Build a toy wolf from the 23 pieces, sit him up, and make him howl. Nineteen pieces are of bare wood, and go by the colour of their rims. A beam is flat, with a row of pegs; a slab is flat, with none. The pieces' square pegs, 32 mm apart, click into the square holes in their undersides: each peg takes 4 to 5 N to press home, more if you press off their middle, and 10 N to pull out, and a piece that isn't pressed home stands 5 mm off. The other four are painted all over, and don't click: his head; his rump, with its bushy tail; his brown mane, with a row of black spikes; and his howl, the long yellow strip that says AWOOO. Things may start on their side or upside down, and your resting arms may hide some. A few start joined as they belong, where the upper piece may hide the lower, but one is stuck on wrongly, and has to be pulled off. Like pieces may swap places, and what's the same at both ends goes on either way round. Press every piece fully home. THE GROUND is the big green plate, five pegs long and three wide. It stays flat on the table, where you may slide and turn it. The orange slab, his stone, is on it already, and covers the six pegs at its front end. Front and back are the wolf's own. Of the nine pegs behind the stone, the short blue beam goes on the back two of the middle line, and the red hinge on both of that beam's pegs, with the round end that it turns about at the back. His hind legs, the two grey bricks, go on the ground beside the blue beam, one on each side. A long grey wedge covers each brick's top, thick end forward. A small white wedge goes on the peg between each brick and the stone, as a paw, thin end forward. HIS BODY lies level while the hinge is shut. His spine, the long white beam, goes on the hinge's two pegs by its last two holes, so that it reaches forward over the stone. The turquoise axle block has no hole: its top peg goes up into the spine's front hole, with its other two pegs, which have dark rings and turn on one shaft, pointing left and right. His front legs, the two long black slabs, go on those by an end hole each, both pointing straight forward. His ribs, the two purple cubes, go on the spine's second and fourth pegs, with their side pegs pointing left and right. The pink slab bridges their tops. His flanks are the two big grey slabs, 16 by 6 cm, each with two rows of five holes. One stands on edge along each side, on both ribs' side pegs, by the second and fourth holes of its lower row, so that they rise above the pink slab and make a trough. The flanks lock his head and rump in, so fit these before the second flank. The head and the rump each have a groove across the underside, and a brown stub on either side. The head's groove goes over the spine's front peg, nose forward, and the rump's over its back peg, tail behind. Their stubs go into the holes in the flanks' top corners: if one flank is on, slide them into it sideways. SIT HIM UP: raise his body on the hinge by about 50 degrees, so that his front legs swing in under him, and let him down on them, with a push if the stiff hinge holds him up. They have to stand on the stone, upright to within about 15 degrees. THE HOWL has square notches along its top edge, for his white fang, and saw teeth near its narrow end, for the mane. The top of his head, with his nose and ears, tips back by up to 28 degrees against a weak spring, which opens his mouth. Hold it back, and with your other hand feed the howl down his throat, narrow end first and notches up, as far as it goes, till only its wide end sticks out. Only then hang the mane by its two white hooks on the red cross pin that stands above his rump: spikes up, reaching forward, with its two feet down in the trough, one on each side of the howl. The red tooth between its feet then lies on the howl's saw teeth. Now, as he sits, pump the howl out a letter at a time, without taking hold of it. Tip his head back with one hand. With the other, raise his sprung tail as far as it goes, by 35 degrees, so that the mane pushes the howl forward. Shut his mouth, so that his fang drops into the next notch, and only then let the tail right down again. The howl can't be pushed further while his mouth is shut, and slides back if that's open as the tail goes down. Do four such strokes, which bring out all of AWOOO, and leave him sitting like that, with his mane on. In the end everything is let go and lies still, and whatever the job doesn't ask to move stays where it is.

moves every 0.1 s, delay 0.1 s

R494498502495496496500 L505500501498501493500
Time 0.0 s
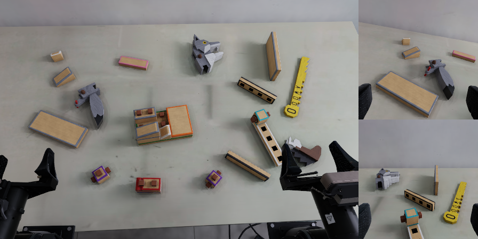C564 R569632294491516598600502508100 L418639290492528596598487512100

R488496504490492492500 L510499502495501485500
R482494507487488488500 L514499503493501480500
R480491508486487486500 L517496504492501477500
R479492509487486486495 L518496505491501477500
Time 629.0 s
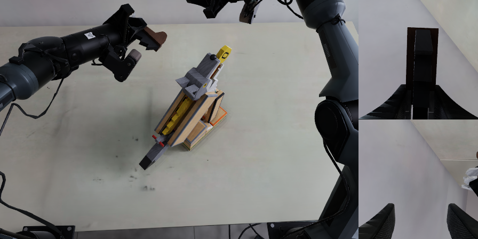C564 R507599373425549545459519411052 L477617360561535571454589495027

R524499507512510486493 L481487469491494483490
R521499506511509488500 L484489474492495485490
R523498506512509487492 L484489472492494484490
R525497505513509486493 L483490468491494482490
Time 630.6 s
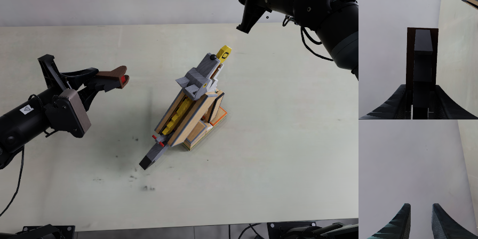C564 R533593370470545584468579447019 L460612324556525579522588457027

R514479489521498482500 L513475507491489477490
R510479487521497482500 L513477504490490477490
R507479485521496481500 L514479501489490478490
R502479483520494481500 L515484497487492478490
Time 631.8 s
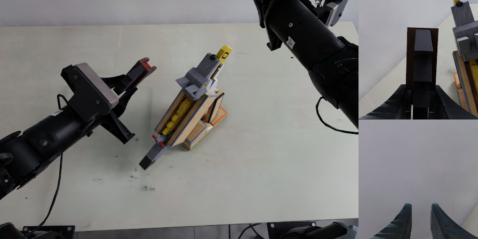C564 R534582352464510593520598497018 L476610316553536577568535436027

R480502472514484483500 L527513473480502487490
R486502481510489488500 L520507482486502490490
R486504482509489489500 L519511483487502492490
R486507480509488489500 L520518482487503493490
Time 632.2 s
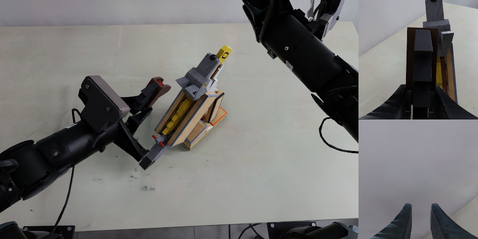C564 R529583344452505587533593513018 L483615308559544568570514430027

R486508480509488489500 L520521482487503494490
R486510480509488488500 L515531489490502496490
R486511480508488487500 L511536495494501496490
R487513480508488487500 L509538499497500496490
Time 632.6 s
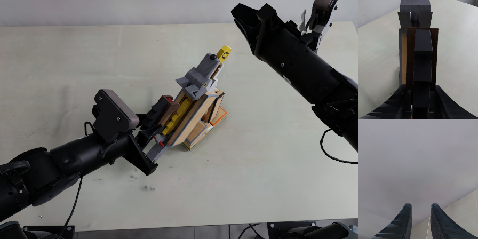C564 R524586338442504581539589523018 L488624302562551559569501427027

R487515479507487488500 L506537505500498497490
R487517479507486488500 L502535510503496498490
R487518479506486488500 L499534514504495499490
R486523474506484487500 L499520513504495498490
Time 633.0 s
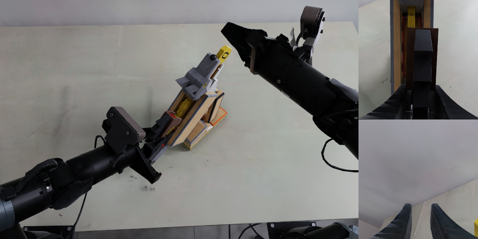C564 R520591332432507573545583534018 L488639302562553558569499428027

R484527470506482486500 L501507509503497498490
R488522476505486489500 L502498506503499498490
R489522475504486489500 L502497505502499498490
R490522476503486490500 L502497504
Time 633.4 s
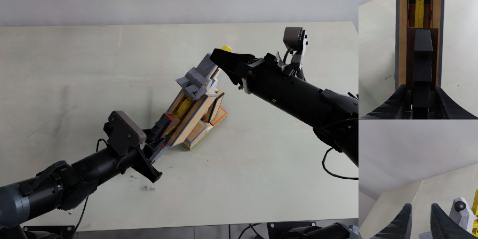C564 R516598324423513562548576544018 L488643303560552560571500429027

R490523475503486490500 L502497505
R493516482502490493500 L502497504
R491513491502493495500 L502497504
R488510496502495496500 L502497504
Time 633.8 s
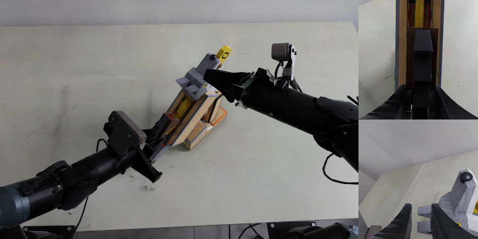C564 R513604318417518553548571551018 L488643303560552560571500429027

R485511498502495497500 L502497504
R486511500501496497500 L502497504
R489510502501497498500 L502497504
R491508503501498498500 L502497504
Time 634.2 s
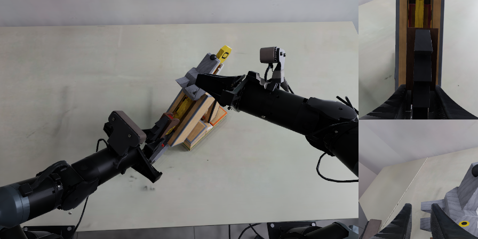C564 R509606317415519549547570554018 L488643303560552560571500429027

R491507503501498498500 L502497504
R491506503501498498500 L502497504
R491505503501498498500 L501498504
R494503503 L501498503
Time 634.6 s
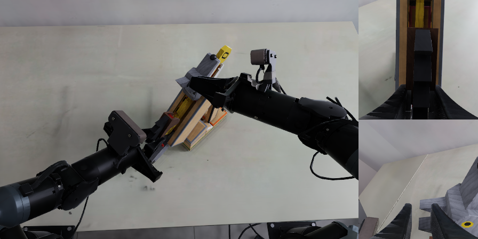C564 R507608317415521548547569554018 L488643303560551561571500429027

R497502502 L501498503
R498501502 L501498503
R498501502 L501498503
R499501502 L501498503
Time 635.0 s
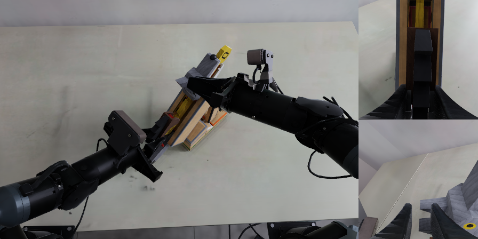C564 R506608317414521547547569555018 L488643303560551561571500430027

R499501502 L501498503
R499501502 L501499503
R499501502 L501499502
R499501502
R499500502
